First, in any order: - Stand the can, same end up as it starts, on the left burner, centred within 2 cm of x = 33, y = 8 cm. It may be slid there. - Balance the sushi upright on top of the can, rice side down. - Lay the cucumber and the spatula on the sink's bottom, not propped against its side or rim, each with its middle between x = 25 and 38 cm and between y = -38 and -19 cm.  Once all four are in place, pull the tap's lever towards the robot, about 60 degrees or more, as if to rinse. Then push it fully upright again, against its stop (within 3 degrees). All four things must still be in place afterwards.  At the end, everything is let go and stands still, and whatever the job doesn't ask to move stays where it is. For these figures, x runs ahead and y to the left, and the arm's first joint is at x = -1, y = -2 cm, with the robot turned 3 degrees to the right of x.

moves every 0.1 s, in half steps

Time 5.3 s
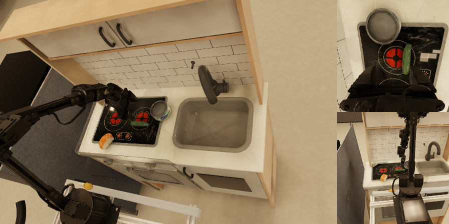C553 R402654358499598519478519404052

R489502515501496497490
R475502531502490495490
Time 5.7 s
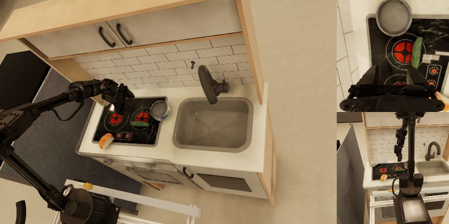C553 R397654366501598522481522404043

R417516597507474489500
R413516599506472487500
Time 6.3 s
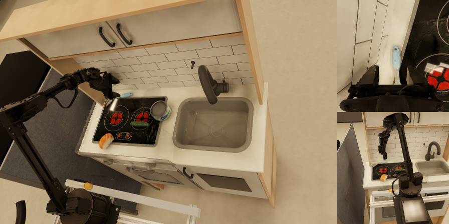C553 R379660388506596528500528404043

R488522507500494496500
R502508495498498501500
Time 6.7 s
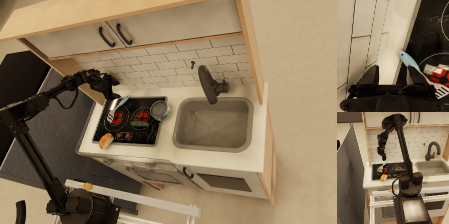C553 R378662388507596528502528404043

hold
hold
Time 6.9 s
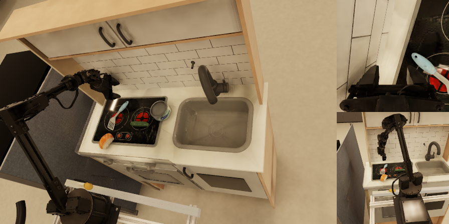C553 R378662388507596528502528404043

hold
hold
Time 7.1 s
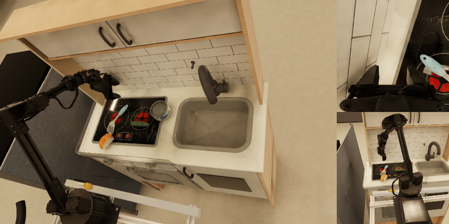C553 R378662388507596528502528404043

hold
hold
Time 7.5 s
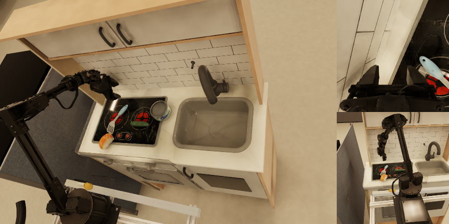C553 R378663386505597525519523405043

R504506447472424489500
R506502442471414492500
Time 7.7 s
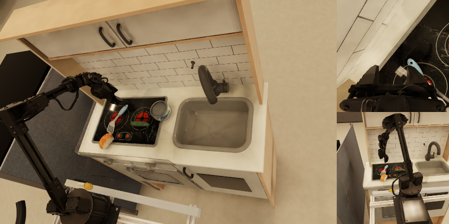C553 R378664382504598518541515410043

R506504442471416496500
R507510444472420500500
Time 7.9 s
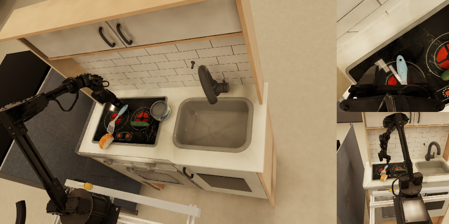C553 R378665377502600508568505427043

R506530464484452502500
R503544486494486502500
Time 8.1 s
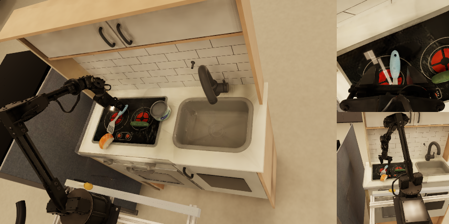C553 R378666372500600502582501443043

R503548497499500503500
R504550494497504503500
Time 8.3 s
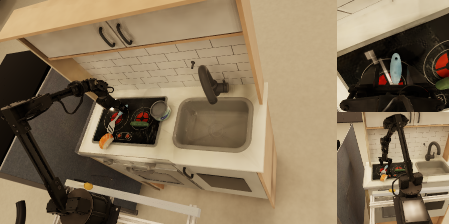C553 R378671373499600502582502443043

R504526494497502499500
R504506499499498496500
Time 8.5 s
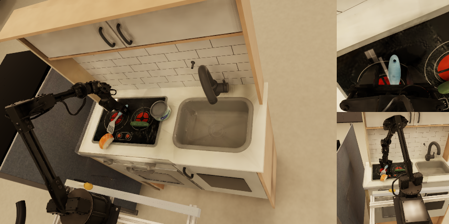C553 R378674372498600501581502442043

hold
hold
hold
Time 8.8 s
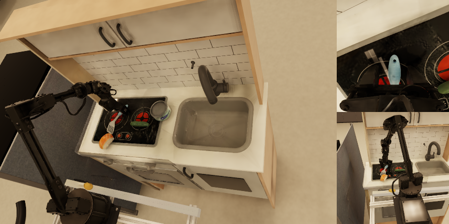C553 R379674372498600501582502442043

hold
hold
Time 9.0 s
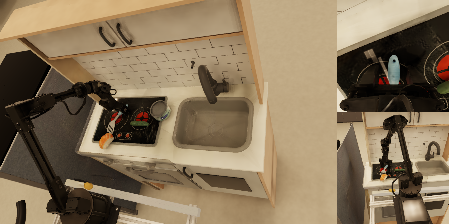C553 R379674372499600501582502442043

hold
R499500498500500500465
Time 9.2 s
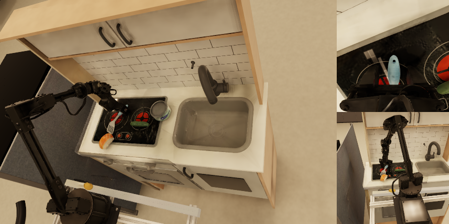C553 R379674372499600501582501443036

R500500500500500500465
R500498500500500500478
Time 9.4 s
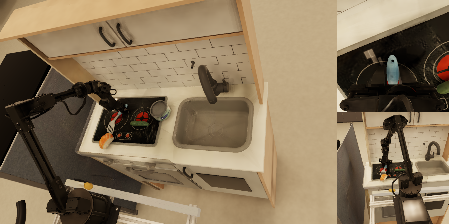C553 R379674372499600501582501443018

R500498500500500500491
R500500500500500500491
R500500500500500500491
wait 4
R500478500
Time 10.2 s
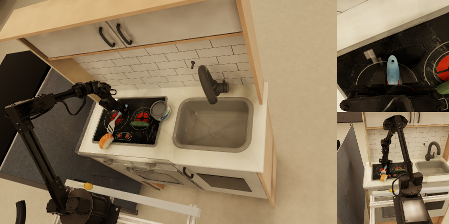C553 R379673372499600501582501443018

R500456500
R508436499502542499490
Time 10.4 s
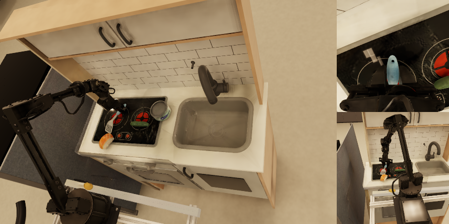C553 R379671372499600500582501443018

R514424497502584499490
R531438486502600499490
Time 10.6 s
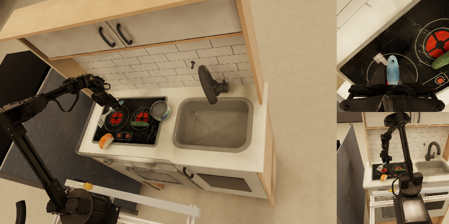C553 R380662371499600501554501416018

R550454479502604499490
R569476468500606500490
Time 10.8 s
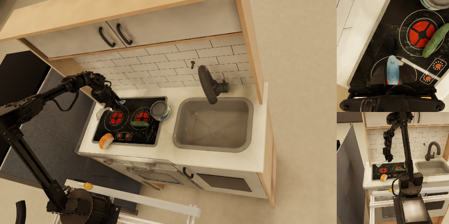C553 R385659369499600501519501402018

R584490462500608500490
R589498458500610500490
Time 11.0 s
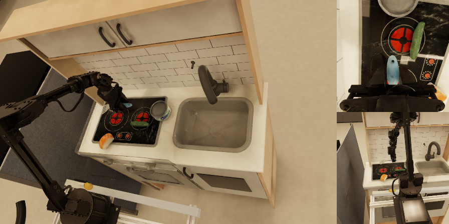C553 R393659365499600500480500402018

R592498459500610500490
R592498459502608499490
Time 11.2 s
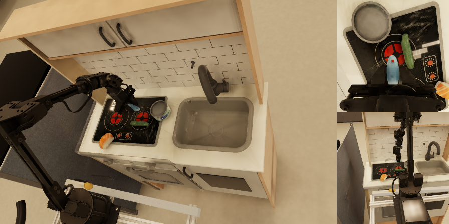C553 R401659362499600499444499417018

R592498461502608499490
R592500459502608499490
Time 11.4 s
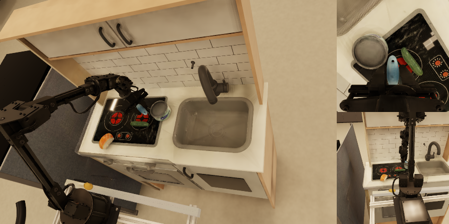C553 R410659358500600500417499445018

R592500459502610499490
R590502456500610500490
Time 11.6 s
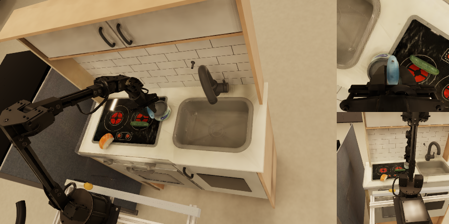C553 R419659354500600500402500481018

R590502456500610500490
R591502457500610500490
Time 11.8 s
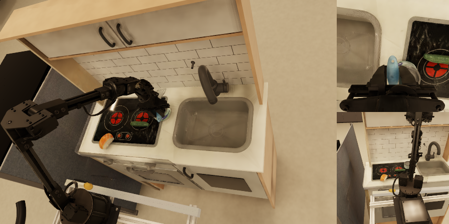C553 R427658350500600501402500521018

R592502459500610500490
R591510457498608501490
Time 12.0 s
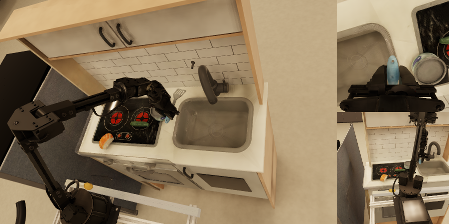C553 R434658347500600501413500549018

R593516457500608500490
R583544465500588500490
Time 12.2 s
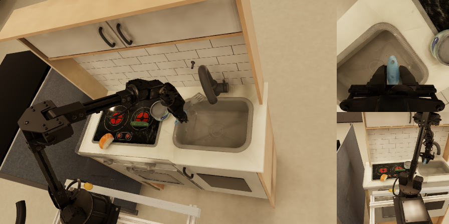C553 R445660343501600501443499582018

R572568471499568503490
R546598485499536503490
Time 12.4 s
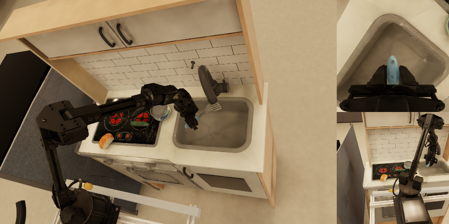C553 R451668341500600500461500592018

R528614494500510500490
R509608496
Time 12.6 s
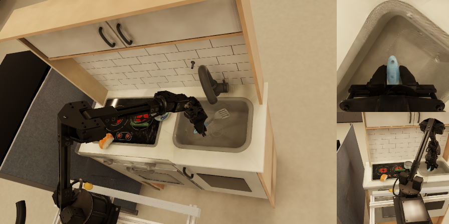C553 R453676340500600500463500593018

R499594498
R503566501503504501490
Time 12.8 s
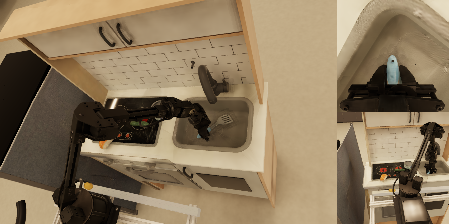C553 R453687340500600499464500593018

R508548504504506500490
R503522503503502501490
